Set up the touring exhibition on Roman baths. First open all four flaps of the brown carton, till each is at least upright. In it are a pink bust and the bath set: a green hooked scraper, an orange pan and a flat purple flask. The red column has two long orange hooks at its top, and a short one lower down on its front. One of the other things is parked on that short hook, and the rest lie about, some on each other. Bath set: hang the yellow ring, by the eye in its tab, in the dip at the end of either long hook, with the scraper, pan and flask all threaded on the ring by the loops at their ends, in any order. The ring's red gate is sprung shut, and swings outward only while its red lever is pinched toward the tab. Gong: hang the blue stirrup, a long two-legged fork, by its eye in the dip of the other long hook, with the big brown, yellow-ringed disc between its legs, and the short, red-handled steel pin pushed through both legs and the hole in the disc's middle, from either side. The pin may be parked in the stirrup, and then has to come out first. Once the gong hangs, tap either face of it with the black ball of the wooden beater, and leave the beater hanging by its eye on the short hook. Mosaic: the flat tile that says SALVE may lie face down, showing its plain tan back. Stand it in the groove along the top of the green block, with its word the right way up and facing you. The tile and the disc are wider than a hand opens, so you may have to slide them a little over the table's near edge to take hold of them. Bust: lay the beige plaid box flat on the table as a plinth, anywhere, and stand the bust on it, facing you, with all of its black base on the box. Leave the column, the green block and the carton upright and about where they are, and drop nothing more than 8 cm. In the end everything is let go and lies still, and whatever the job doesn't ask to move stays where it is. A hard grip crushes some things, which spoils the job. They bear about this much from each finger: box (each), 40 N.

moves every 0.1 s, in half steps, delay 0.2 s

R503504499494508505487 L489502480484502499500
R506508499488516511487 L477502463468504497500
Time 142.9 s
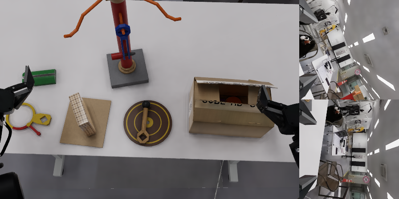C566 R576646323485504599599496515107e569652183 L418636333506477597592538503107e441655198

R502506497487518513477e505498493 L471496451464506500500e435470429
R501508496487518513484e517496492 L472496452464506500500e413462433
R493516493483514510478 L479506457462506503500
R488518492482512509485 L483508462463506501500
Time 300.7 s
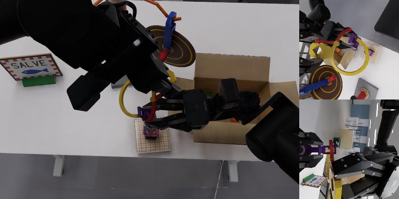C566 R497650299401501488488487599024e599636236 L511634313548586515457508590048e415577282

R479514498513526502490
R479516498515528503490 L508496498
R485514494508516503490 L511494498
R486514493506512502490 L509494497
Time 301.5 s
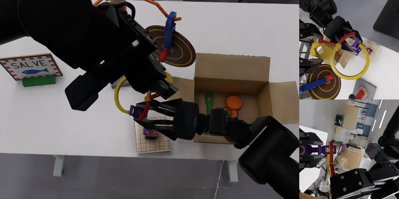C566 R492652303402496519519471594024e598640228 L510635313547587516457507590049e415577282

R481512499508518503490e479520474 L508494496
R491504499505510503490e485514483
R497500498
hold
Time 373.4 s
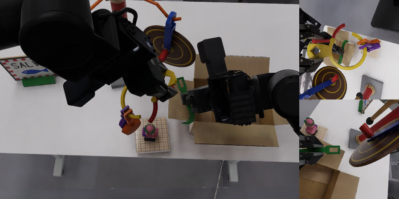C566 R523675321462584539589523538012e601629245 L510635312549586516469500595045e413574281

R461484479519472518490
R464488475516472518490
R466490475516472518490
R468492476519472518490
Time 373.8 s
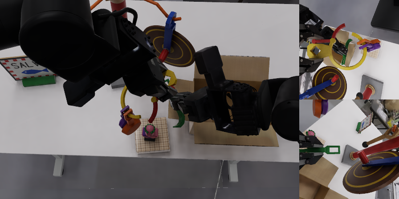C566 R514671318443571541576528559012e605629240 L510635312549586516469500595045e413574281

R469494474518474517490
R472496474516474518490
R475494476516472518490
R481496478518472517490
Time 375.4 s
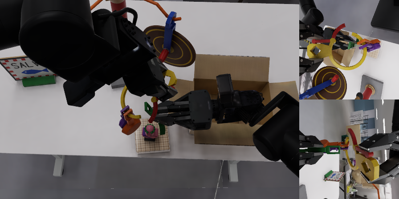C566 R502663305401513494494501600012e600635237 L510635312549586516469500595045e413574281

R489472502510488510490
R479458498507492505490
R470450494
R482464488
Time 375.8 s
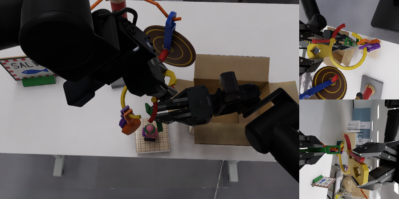C566 R500657304401505484483492598012e595636240 L510635312549586516469500595045e413574281

R497488483502500501490
R503504485
R501504484
R501502484502502501490
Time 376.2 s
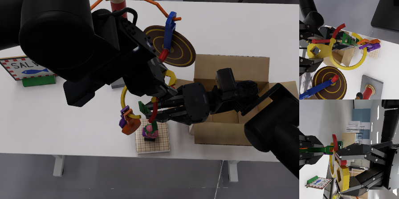C566 R498653302401505484483491598012e597635239 L510635312549586516469500595045e413574281

R501504484
R501504488
R499500494
hold
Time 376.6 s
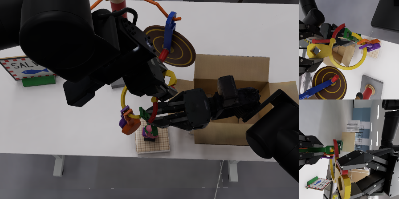C566 R498653299401504485484491598012e598636237 L510635312549586516469500595045e413574281

hold
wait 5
R500502500503502502490
R501504498505504506490
R498506499504502505490
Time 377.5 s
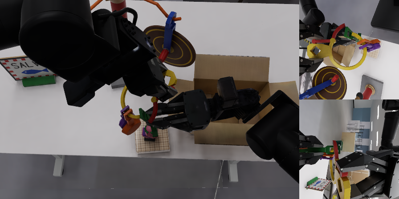C566 R498653299401504485485490598012e598636237 L510635312549586516469500595045e413574281

R494506501
R491504503503504502490
R487504501503506502490
R486506503508516503490
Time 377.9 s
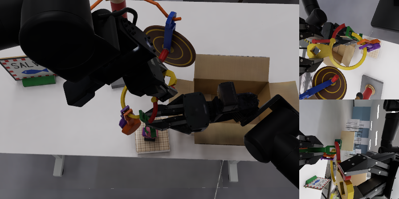C566 R498655299401502487486487598012e597637236 L510635312549586516469500595045e413574281

R485504504515522503490
R490506500512520503490
R491504503512518503490
R489504505513520502490
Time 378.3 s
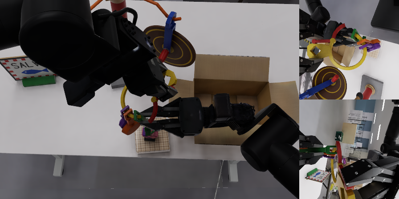C566 R494656300400501501500480598012e597639232 L510635312549586516469500595045e413574281

R489502505513522502490
R494500501508512503490
hold
R501496503
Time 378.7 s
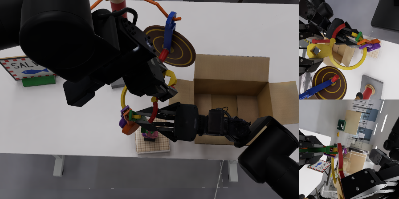C566 R493657301401500513512472595012e597641228 L510635312549586516469500595045e413574281

hold
hold
hold
hold
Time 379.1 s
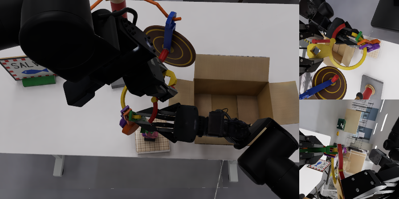C566 R493657301401500514513472595012e597641228 L510635312549586516469500595045e413574281

hold
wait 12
R500500500500500500522
R500500500500500500522
R500500500500500500518
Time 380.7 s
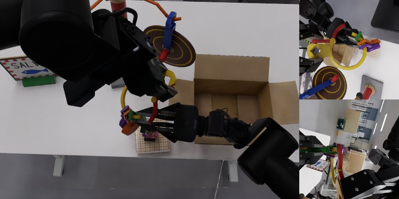C566 R493657301401499513513472595015e597641228 L510635312549586516469500595045e413574281

R500500500500500500505
hold
hold
hold
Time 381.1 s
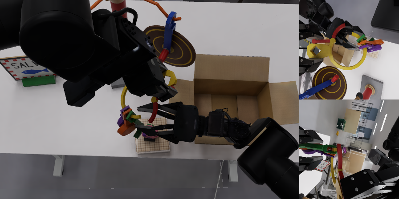C566 R493657301401499513513472595033e597641228 L510635312549586516469500595045e413574281

R525502495
R551504493
R564510495
R562508494
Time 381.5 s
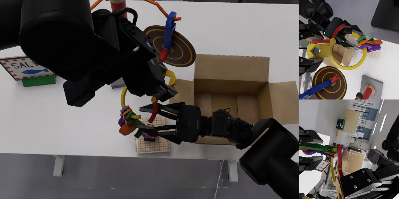C566 R496657301401499513513472595033e598641227 L510635312549586516469500595045e413574281

R562510494 L480480501508494488490
R563510492 L460462499516486477490
R537508496 L447456500519482472490
R513506499 L448458494519484472490
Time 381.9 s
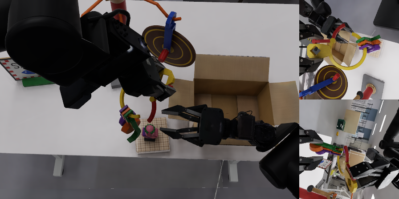C566 R510658299401499513513471595033e604638224 L506631313554580524463497593045e405576275

L443466498519484472490
L441472501519484472490
L437482500518482474490
L434486501518482474490
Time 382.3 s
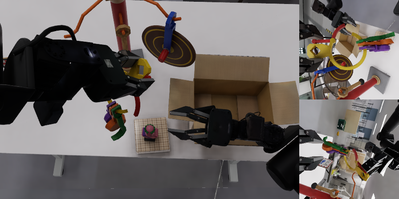C566 R511658299401499514513472595033e606637223 L494623313566563542451493587045e387580257

L432492504518484474490
L429496508516484472490
L457504502508490484490
L457508507507490486490
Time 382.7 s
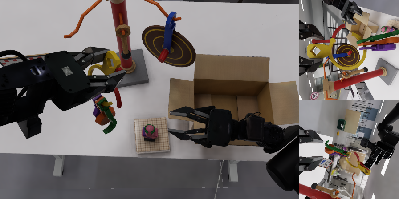C566 R511658299401499514513472595033e606637223 L482619315570544556441491580045e376582237

L445498516512488479490
L447508514508488484490
L449508518507488486490
L444506525510488482490
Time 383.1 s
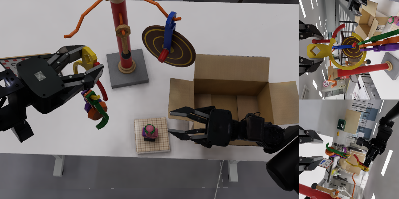C566 R511658299401499514513472595033e606637223 L472619317570530565434493575045e373582224

L440508527511488483490
L465510515504494491490
L474508514503496492490
L472502517507494490490
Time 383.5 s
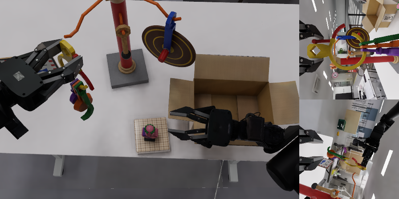C566 R511658299401499514513472595033e606637223 L462619322568517572428495569045e373582219

L470506516506494492490
L477506513505496493490
L482502509503496495490
L486502507502496497490
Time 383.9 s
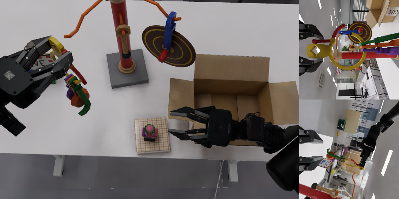C566 R511658299401499514513472595033e606637223 L457620325566510575425497566045e373582219

L487500508502498497490
L484502509503498495490
L486502507503498495490
L489502505
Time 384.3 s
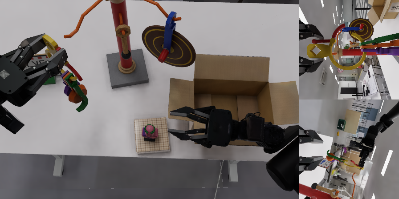C566 R511658299401499514513472595033e606637223 L454620327565507576424498565045e373583220

L495500504
hold
hold
hold
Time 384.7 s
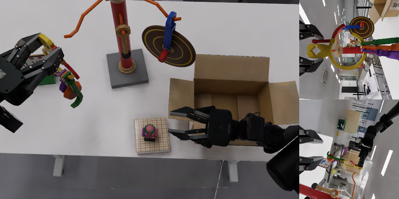C566 R511658299401499514513472595033e606637223 L452621328564505577423498564045e373583220

hold
hold
hold
hold
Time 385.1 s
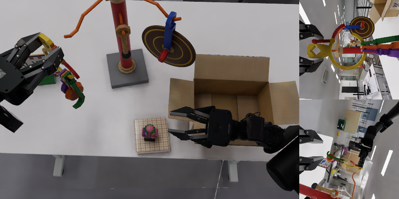C566 R511658299401499514513472595033e606637223 L452621328564505577423499564045e373583220

hold
hold
hold
hold
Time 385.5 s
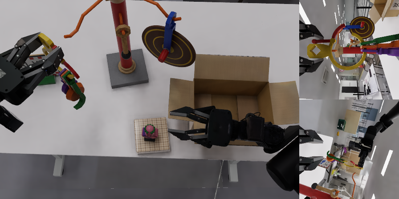C566 R511658299401499514513472595033e606637223 L452620328564505577423499564045e373583220

hold
hold
hold
hold
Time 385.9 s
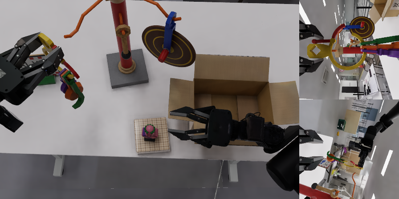C566 R511658299401499514513472595033e606637223 L452620328564505577423499564045e373583220

hold
hold
hold
hold
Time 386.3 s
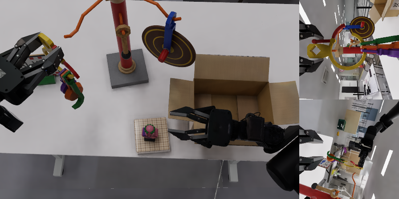C566 R511658299401499514513472595033e606637223 L452620328564505577423499564045e373583220

hold
hold
hold
hold
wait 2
